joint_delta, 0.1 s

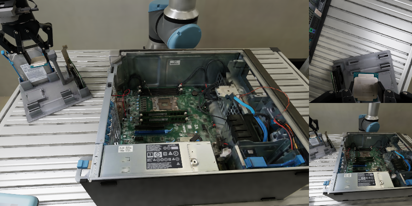R joints 19 -90 113 -113 -90 -269, 273 -394 176, 0 1 -100, 29 -96 -1, 45. Camera 764 -92 485, -69 6 -72, 7 100 1

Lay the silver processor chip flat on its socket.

R576374544581499835461
